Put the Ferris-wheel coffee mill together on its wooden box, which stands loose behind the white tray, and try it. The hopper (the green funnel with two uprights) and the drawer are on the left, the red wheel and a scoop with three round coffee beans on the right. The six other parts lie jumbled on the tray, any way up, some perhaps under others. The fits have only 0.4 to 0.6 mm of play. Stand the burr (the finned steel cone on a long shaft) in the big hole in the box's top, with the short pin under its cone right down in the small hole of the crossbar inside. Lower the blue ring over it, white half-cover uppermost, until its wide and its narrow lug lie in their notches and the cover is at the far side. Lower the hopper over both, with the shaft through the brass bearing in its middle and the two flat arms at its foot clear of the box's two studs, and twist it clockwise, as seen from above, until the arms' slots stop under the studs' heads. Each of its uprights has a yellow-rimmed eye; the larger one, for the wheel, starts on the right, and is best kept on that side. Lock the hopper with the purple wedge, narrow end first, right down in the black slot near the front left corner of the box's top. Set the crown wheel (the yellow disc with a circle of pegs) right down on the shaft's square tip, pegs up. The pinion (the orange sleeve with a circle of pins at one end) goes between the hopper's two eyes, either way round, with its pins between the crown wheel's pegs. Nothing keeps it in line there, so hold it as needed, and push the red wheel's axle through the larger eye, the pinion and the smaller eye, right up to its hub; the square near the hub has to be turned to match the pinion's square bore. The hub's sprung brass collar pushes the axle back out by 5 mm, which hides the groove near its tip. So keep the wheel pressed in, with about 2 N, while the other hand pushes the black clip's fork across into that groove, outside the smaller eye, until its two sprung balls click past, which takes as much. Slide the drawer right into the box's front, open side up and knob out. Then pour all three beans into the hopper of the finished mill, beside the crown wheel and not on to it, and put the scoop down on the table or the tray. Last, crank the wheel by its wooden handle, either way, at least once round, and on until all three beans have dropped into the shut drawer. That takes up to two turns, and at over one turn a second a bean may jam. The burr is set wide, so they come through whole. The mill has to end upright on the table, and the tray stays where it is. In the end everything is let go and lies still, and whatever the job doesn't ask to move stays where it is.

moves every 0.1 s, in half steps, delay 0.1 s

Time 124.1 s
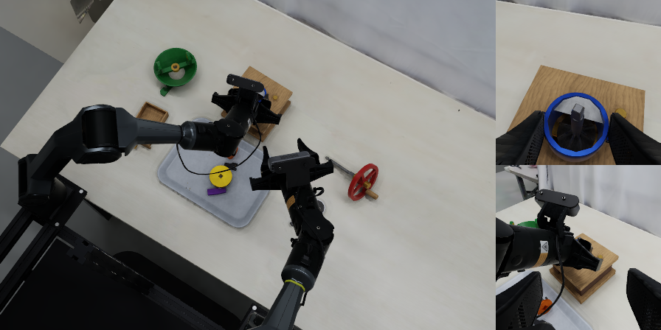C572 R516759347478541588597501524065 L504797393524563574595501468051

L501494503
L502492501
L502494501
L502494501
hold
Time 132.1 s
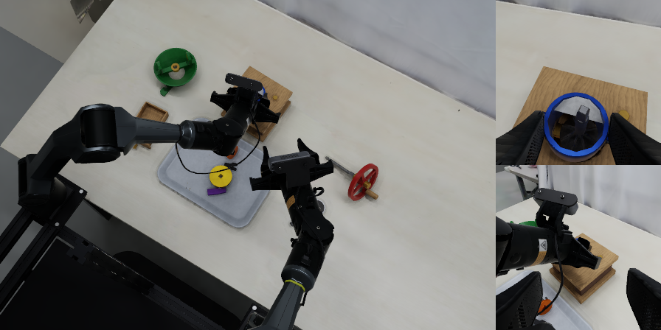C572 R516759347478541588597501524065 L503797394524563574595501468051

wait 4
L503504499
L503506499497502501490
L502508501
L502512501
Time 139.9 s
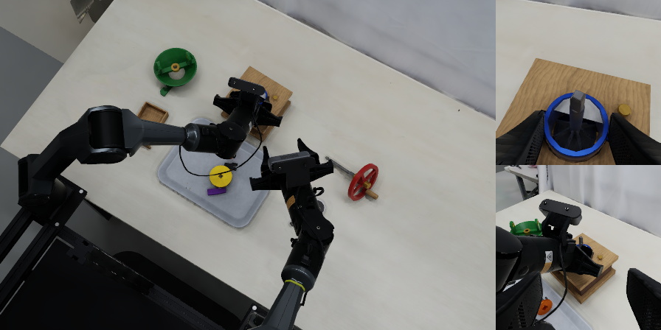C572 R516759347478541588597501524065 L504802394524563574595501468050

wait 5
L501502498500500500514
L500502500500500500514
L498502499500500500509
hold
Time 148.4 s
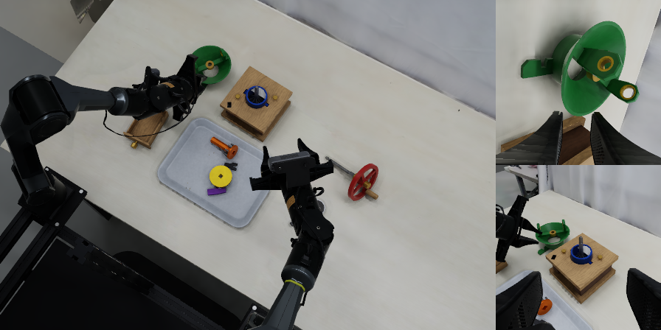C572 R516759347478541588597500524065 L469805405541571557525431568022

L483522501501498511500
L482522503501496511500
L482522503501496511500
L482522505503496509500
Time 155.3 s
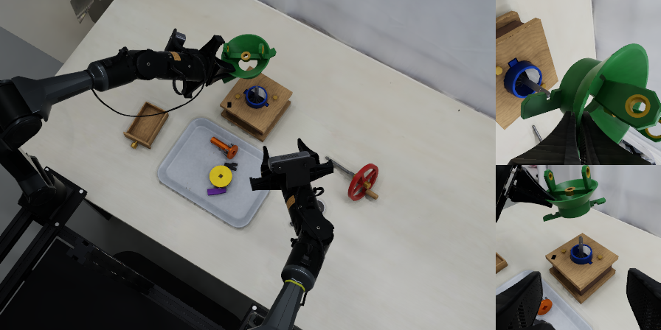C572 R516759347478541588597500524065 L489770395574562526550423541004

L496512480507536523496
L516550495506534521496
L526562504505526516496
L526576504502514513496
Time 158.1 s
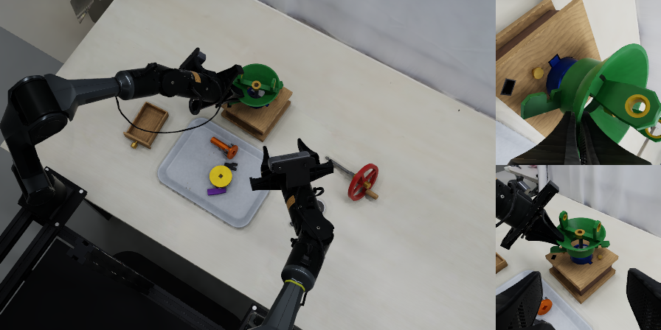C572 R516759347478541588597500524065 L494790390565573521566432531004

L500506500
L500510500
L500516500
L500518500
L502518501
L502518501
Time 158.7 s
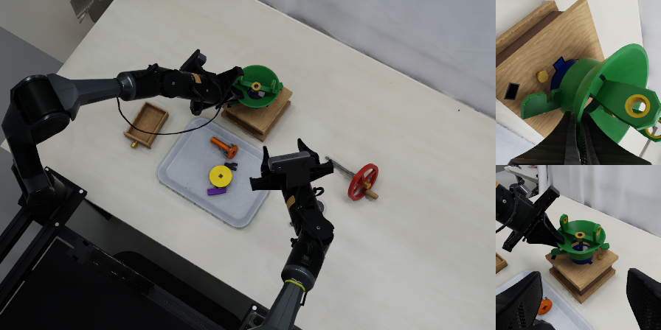C572 R516759347478541588597500524065 L494793390565573521567432530004

L500518500
L500518500
L499518502
L499518502
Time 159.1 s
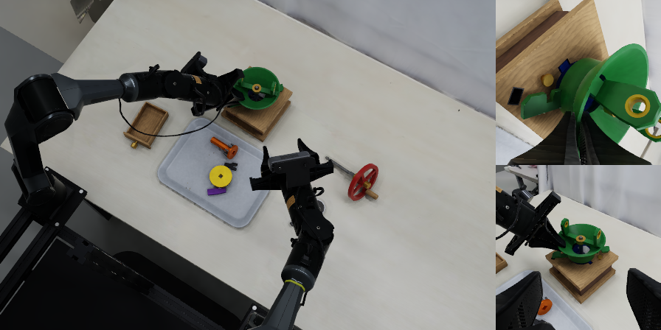C572 R516759347478541588597500524065 L495795390565573521566432530004

L499514502
L499510502
L499506502
hold
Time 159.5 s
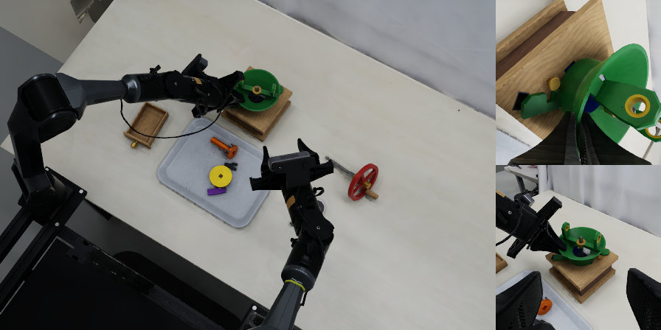C572 R516759347478541588597500524065 L495797390565573521566432530004

hold
hold
L499502504498506499496
L496502505498512499496
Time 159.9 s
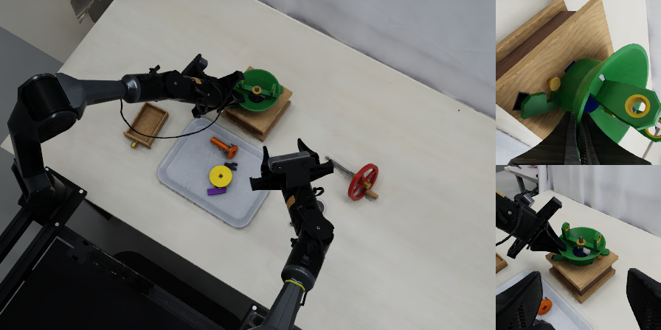C572 R516759347478541588597500524065 L495797390566573521566431530004

L496502505500518500496
L498502506500520500496
L498502506498522499496
L498502506498522499496
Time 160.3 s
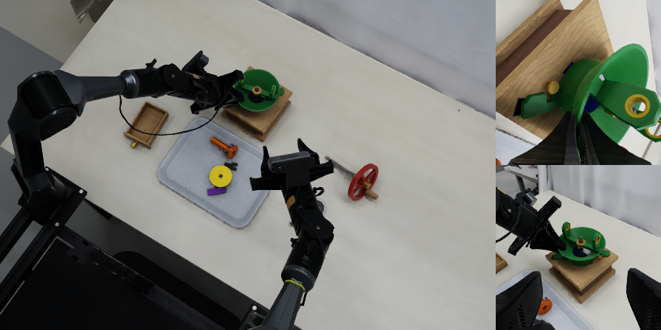C572 R516759347478541588597500524065 L494797391567572515568431524004

L498502506498522499496
L498502506499522502496
L498502506502524501496
L498500508502524501496
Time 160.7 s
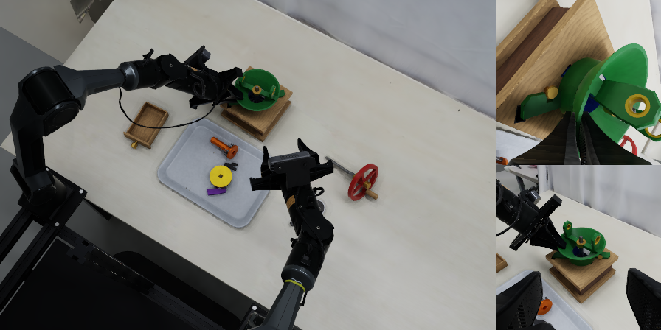C572 R516759347478541588597500524065 L494797392569572508570431518004

L498502508502522501496
L498502508499522502496
L498502506501518503496
L499502504502516501496
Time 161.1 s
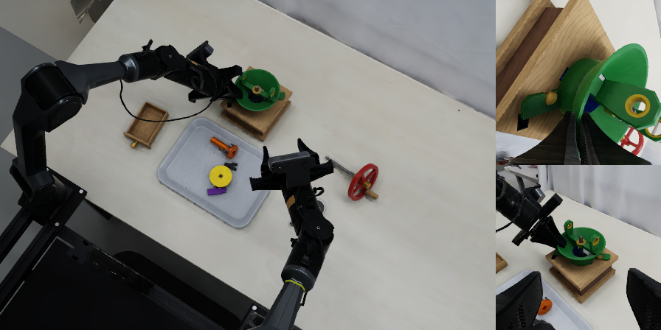C572 R516759347478541588597500524065 L494797393569572501572431511004

L499502502500510500496
L499502502500508500496
L500502500
hold
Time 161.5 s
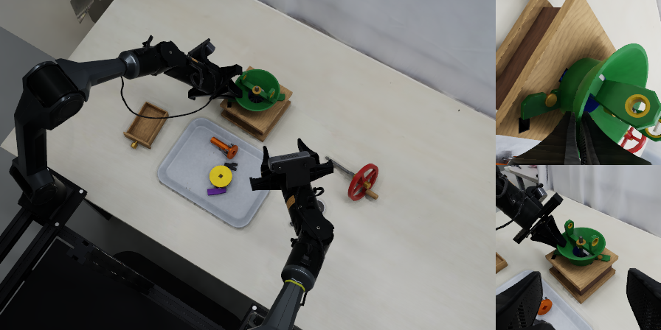C572 R516759347478541588597500524065 L494797393569572498572431508004

hold
hold
hold
hold
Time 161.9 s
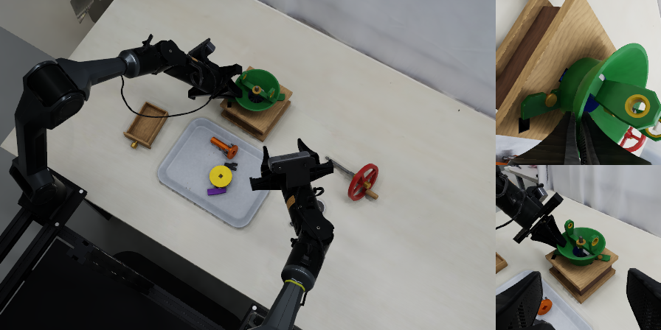C572 R516759347478541588597500524065 L494797393569572497572431508004

hold
hold
L500500500502502501514
L500500500502502501514
L498500499500500500510
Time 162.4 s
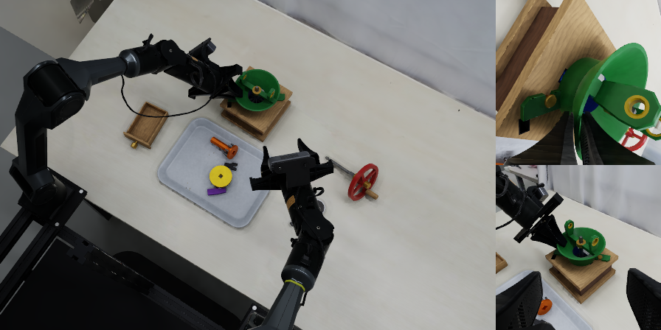C572 R516759347478541588597500524065 L494798393569572497572431505011

hold
L499500497496494501500
L499500497496496501500
R499510529499508502500 L488484498496494501500
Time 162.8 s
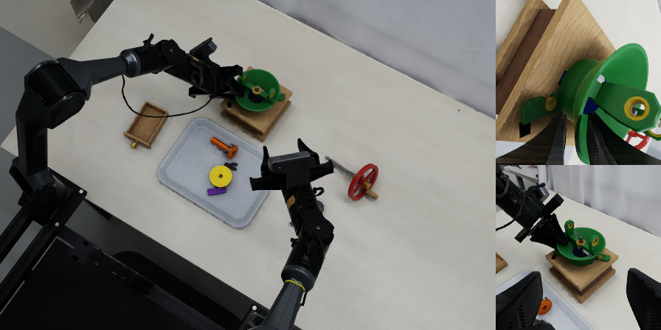C572 R516759347478541588597500524065 L494798394569572497572431504016

R499518558499514502500 L479470500
R500524575497520501500 L475460499500496500500
R495540572491522501500 L466466508507496504500
R485556562485522502500 L459478510512498510500
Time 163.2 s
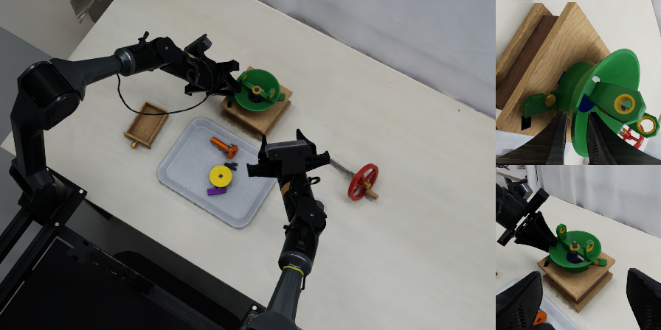C572 R516762355484542589599501516065 L491794395569573500573432507016

R480562550481518500500 L456488514514498510500
R474570536477514499500 L453498523521496515500
R467574525473512498500 L451504531526496517500
R466574517471510499500 L453506538529496515500
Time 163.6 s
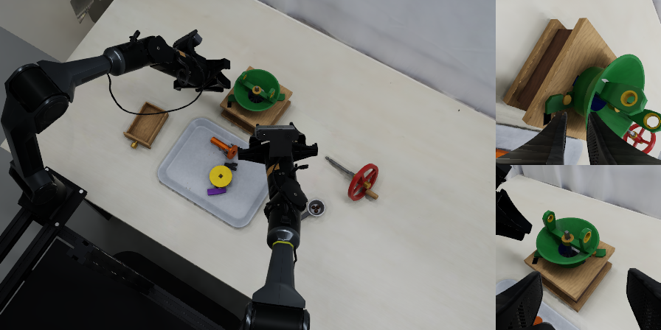C572 R512773362494552585600502506065 L485793397564577506577436502016

R458576506469506499500 L452504540529496513500
R455576497469504499500 L454500540531496514500
R454572492471502499500 L457498539531496514500
R452572485469502499500 L458492539532498512500
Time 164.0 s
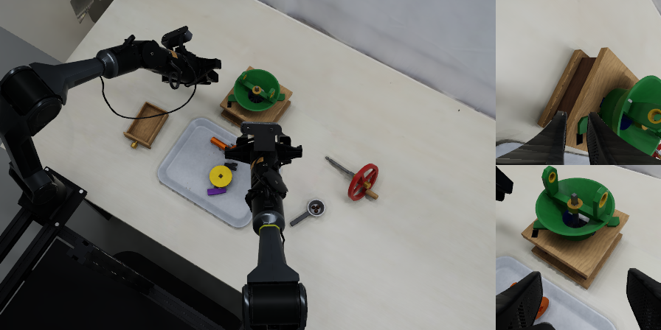C572 R506785363498566575600501502065 L477795403556580519582444493016

R450570480467498498500 L458488539534500511500
R451566476469498499500 L462486536532500510500
R449564469469496499500 L464482535533502508500
R445564466469496499500 L466478536534502506500
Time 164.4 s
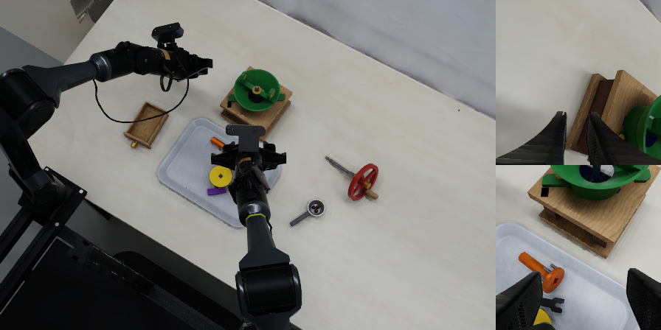C572 R498796359499578563600500502065 L470794408551580532586452484016

R448560465469494499500 L469476532534504506500
R445558460469492499500 L474472530536506505500
R445556456469492499500 L477468528536508505500
R448550457471492499500 L480468525532508504500
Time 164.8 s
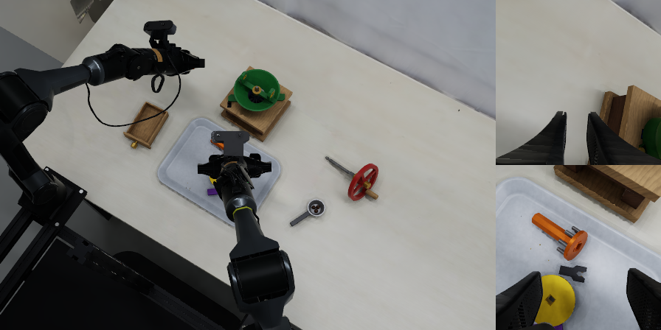C572 R490805353498588548600500504065 L465792413548576544587460473016

R457542462475492499500 L483462522537512503500
R464536468479492500500 L484456518541516502500
R475524480487496500500 L489450509546520502500
R485514489494498500500 L495448503546524500500
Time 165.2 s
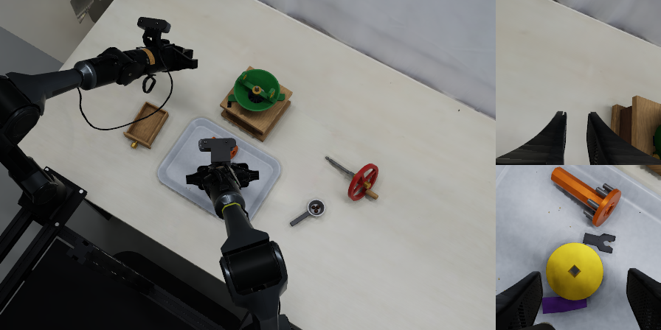C572 R484811347497593536600501508065 L462788416550567554586468460016

R492506498 L502448492544530499500
R496504501 L508448481542534498500
R496504501 L513452466539536497500
R496504499 L516456457535538496500
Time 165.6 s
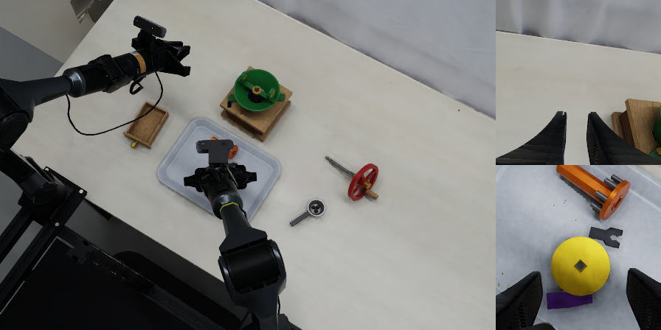C572 R483812346497594535600501508065 L462781414559555559578481440016

R496504499 L519462445531540495500
L520464437527542494500
L519472424523546494500
L517478419521544494500
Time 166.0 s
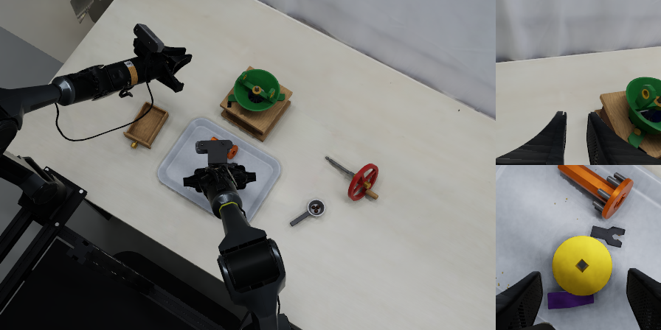C572 R482813346497594534600501509065 L464776406572545553562491422016

L513484437514532496500
L508488446509526497500
L507490452507524498500
L505494451505524497500
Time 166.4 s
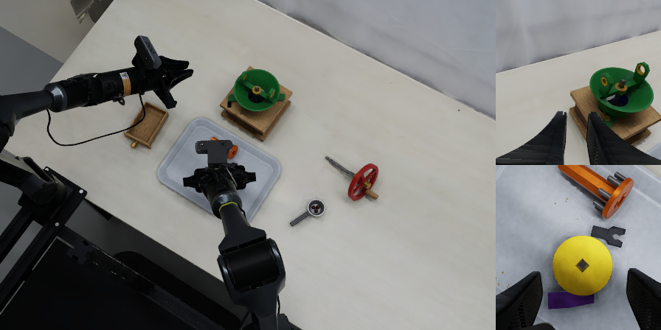C572 R482813346497594534600501509065 L466775396581540542547497412016

L505494458503520497500
L503494463503516497500
L503494476501510496500
L503494478501508496500
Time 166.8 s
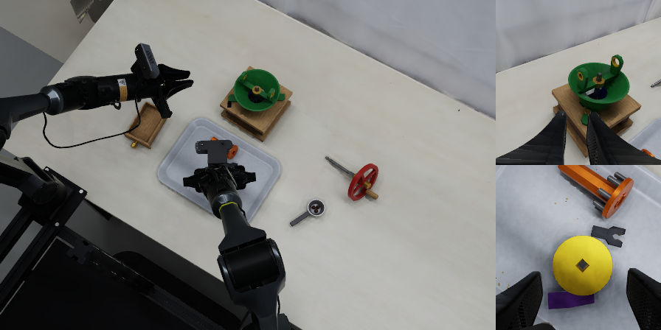C572 R482813346497594534600501508065 L466775390585539534537499407016

L500494479501508498500
L501496477501510498500
L501496475501510498500
L501496475501510498500
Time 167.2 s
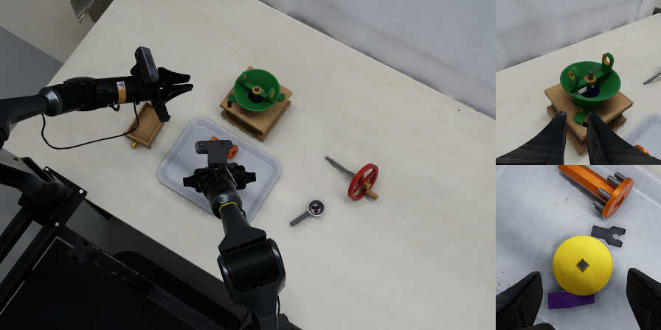C572 R482813346497594534600501508065 L466775388587539531534500406016

L500496481501506498500
L500494487
L500494492
L502494492
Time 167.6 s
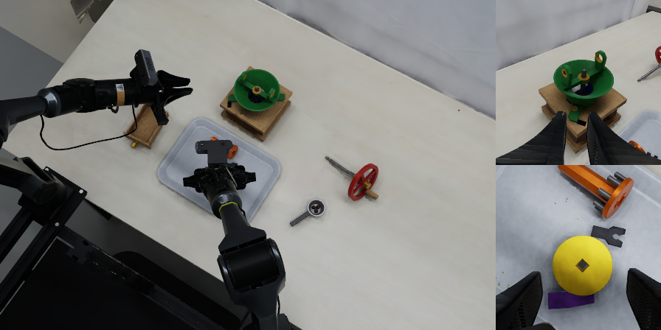C572 R482813346497594534600501508065 L466775386587539529531501405016

L502494494
L500494494
L499496496
L501498496
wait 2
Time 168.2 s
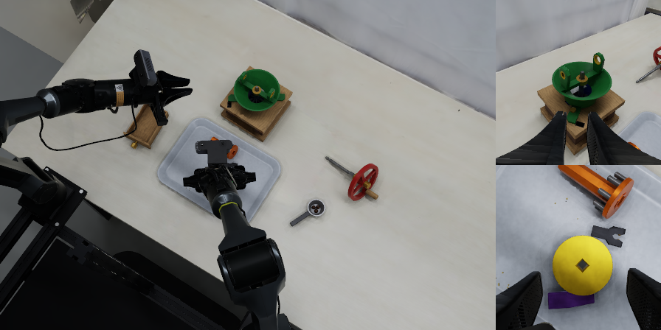C572 R482813346497594534600501508065 L466774385588538529531500405016

hold
R500522508
R499544516
R498548520
R498542520
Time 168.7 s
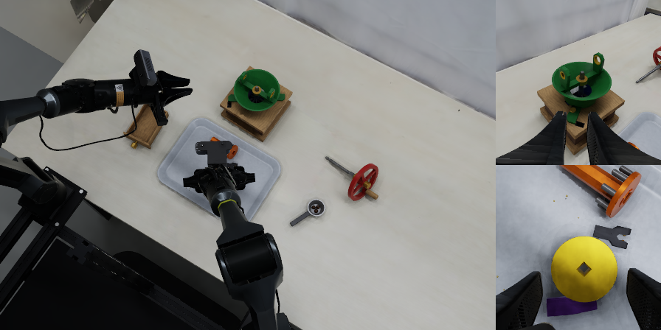C572 R482817347497594533600501508065 L466774385588538529531500405016

R500526519
R502516515
R505506512
R506502508
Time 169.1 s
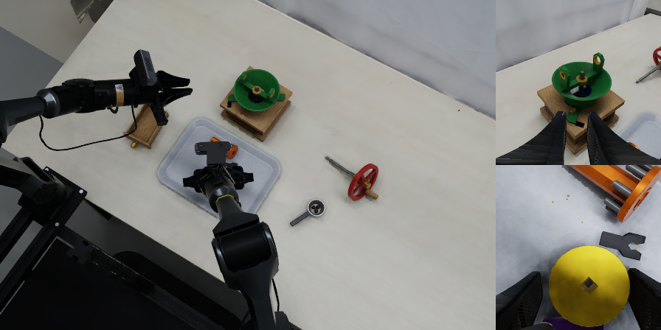C572 R481822348496594533600501509065 L466774385588538529531500405016

R506500506
R506500506
R507500504500500500480
R507498504500500500480
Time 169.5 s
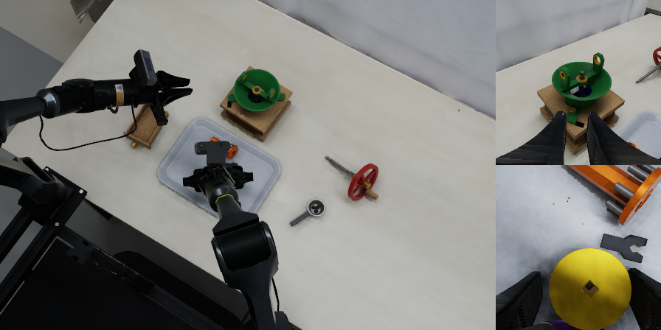C572 R481822349496594534600501509060 L466774385588538529531500405016

R505500504500500500490
R504500501500500500490
R502500501500500500490
hold
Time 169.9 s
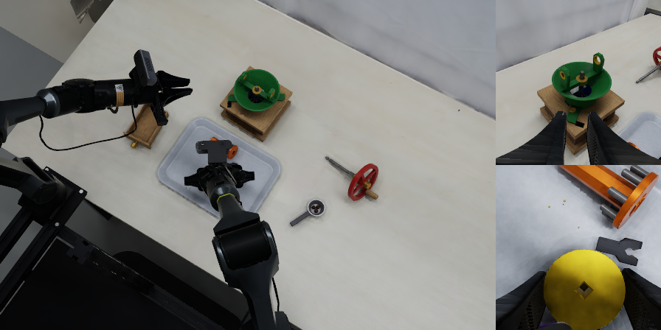C572 R482822349496594534600501509056 L466774385588538529531500405016

R500498500
hold
R498498499
R498496499
R498496499
R498488499
R498482499
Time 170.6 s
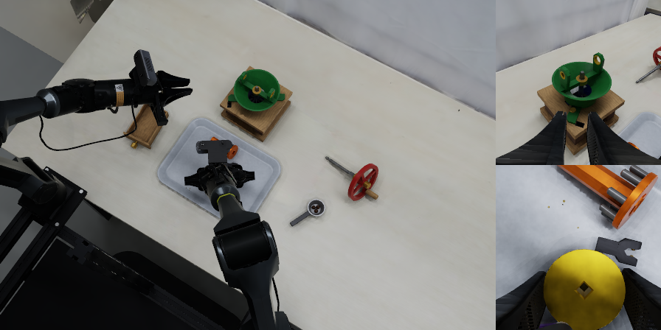C572 R482822350496594534600501509056 L466774385588538529531500405016

R499462497
R499446497
R499444497
R497450495
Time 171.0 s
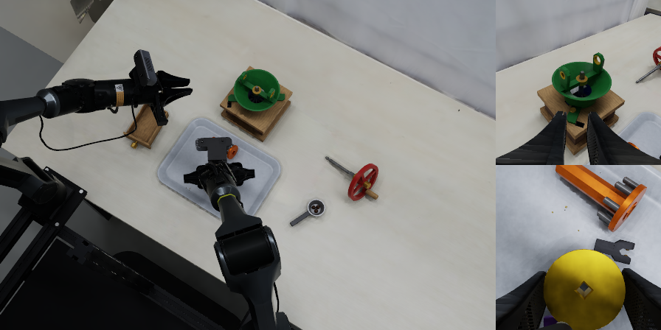C572 R482817350496594534600501509056 L466774385588538529531500405016

R497468495
R497482495
R497490497
R497494497
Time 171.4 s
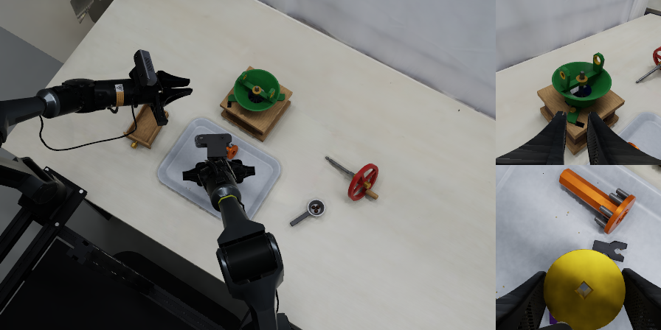C572 R482813350496594533600501508056 L466774385588538529531500405016

R497494497
R496494499
R498496499
hold
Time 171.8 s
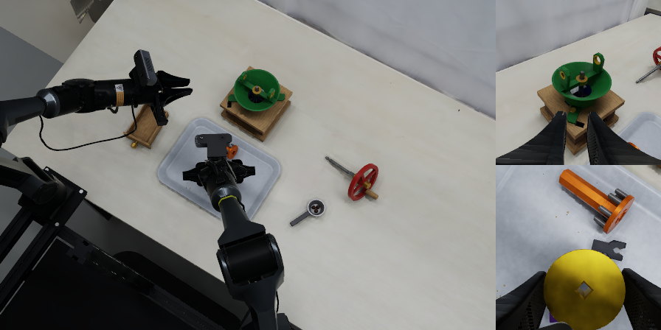C572 R482812349497594534600501508056 L466774385588538529531500405016

hold
hold
R525488514513502500490 L515514479496504499500
R551476526523502501490 L531528459494506500500
R568470536531504501490 L542540446491506501500
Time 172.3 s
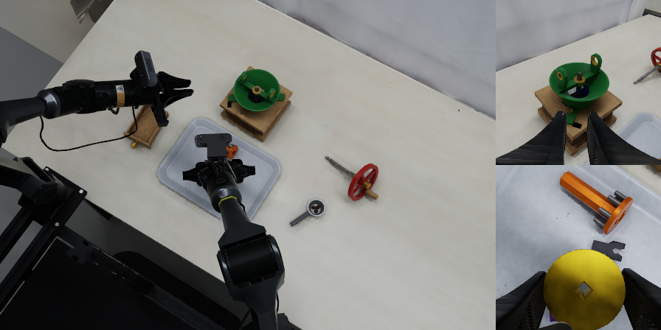C572 R483811350496593536600501509056 L467774383589538527530499405016

R579466537534504500490 L539550443490506505500
R580462533536502499490 L533556441491504510500
R575462527535500500490 L525560445490504512500
R571460520535498500490 L520564443491502514506
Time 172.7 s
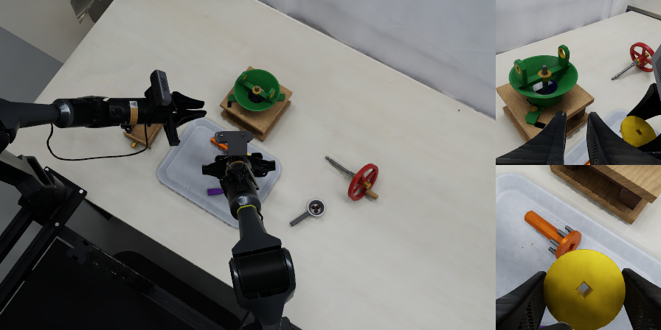C572 R495805355497586552600499507056 L475780373590539521525494403016

R567458514535496500490 L514568441493502517506
R560456510535496500490 L511568445494502519500
R552454499535492500490 L503572444495502522500
R549452490535490502490 L499574441497504522500
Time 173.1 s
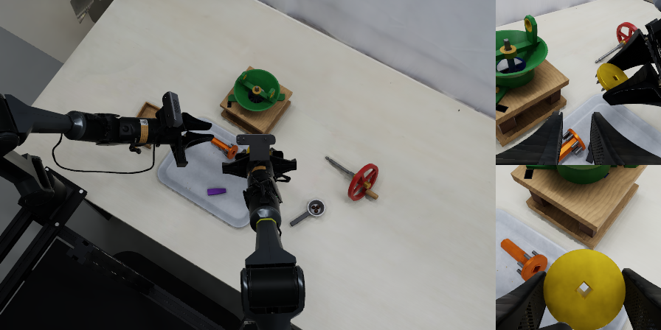C572 R506798357496574567600499506056 L478789362588546516522492403022

R542454486534488504490 L495572442497504522500
R529454475532486506490 L487574441499504525505
R517456465532484506490 L480574442501504525505
R512458462529484507490 L478574443501504525500
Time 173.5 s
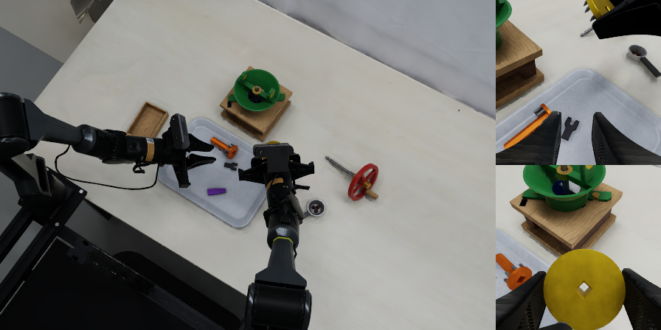C572 R513791354492561579599498511056 L478798352583554513520493402025

R504468466523486507490 L474568450501504525500
R498478474517488507490 L473560458501504523500
R494486479513492506490 L473552465502504521500
R493490483508494507490 L475546471503504518500
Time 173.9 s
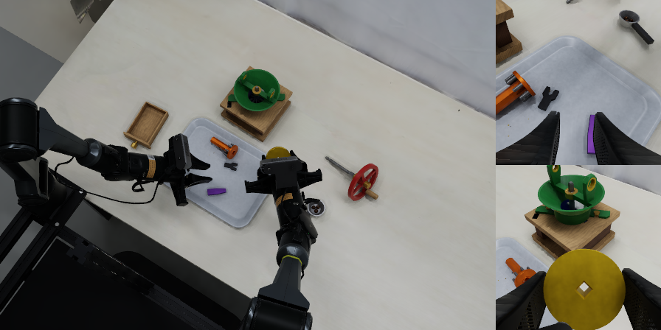C572 R515785350486551585598498518056 L476806344578562511518495402026

R494492486507494504490 L478540476504504516500
R495494490505494504490 L482534484502502513500
R494498492503496505490 L483528488502502513500
R495500494 L483526488501502511500
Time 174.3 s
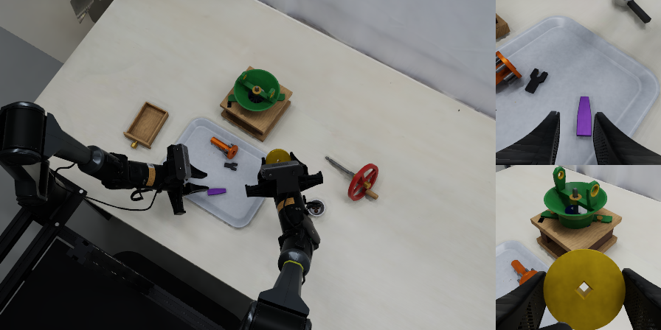C572 R515784348484548586598498520056 L474810340575566511516497401026

R495502494 L481528488503502511500
R495502494 L481528488502502513500
R495502496 L483526488503502511500
R497500497 L484524491501502511500
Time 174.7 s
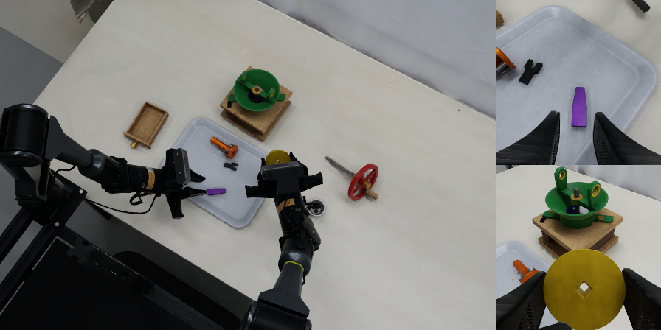C572 R515784348483548586598500520056 L473812338573568511516499401026

L485522493501502509500
L487518496500502508500
L488516498500502506500
L490514499500502506500
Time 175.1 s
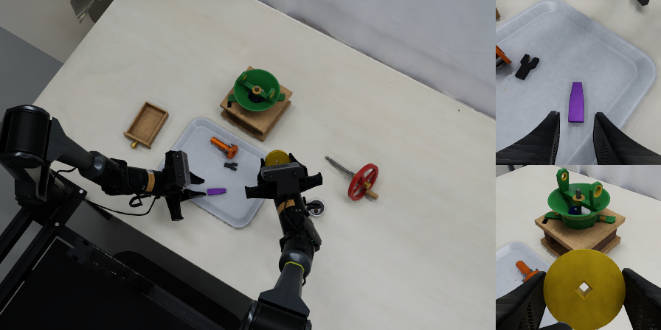C572 R514784347482547586598501520056 L472813337572569510515499401026

L490514499500502506500
L490514499500500506500
L490512499500500506500
L494510500
L496506501
